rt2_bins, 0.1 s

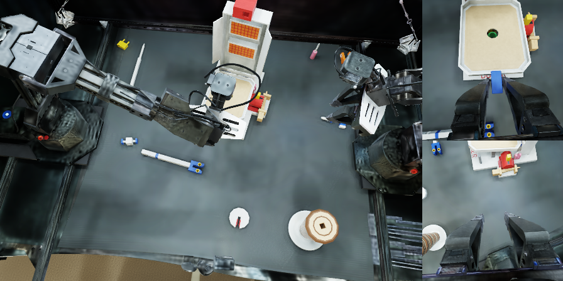R 34 -234 211, 18 50 -85, 94 -34 0, 32. L 40 24 103, 58 -14 -81, -23 -97 1, 16. Camera -305 21 802, 38 2 -93, 9 -100 1

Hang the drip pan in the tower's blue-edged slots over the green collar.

0 128 128 128 128 128 128 133 128 128 128 128 128 128 255
